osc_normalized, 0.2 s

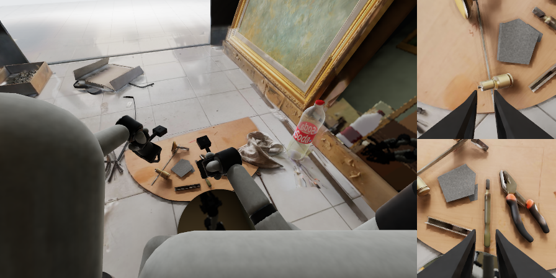R 504 69 115, 50 26 -83, 45 -89 -1, 25. L 546 279 114, 23 -17 -96, -54 -84 2, 21. Base. Camera 64 61 731, 69 0 -72, 0 -100 0

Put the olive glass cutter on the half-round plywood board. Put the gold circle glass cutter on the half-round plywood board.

[-0.063, -0.054, 0.175, -0.006, -0.022, -0.012, 0.42, -0.052, 0.079, 0.180, 0.012, -0.012, 0.002, 0.52, 0.000, 0.000, 0.000]
